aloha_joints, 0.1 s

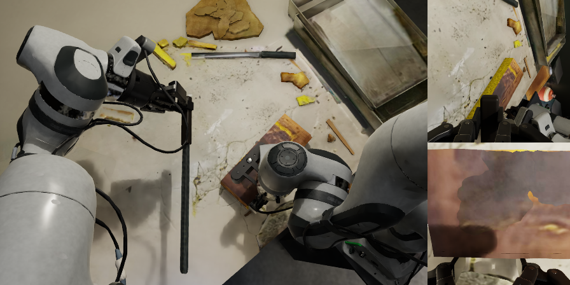R joints 89 -3 -59 -171 -4 166 25, 248 -144 28, -6 -1 -100, 15 -99 0, 70. L joints -10 31 -14 -90 -36 102 28, 524 -81 239, -43 -55 -71, -43 -57 70, 25. Camera 233 58 943, 24 -19 -95, -61 -79 0
[-0.172, 0.535, -0.240, -1.564, -0.632, 1.780, 0.496, 0.28, 1.557, -0.052, -1.034, -2.992, -0.067, 2.903, 0.433, 0.78]

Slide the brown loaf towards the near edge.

[-0.172, 0.535, -0.240, -1.564, -0.632, 1.780, 0.496, 0.00, 1.613, -0.009, -1.058, -2.947, 0.116, 2.874, 0.337, 0.78]
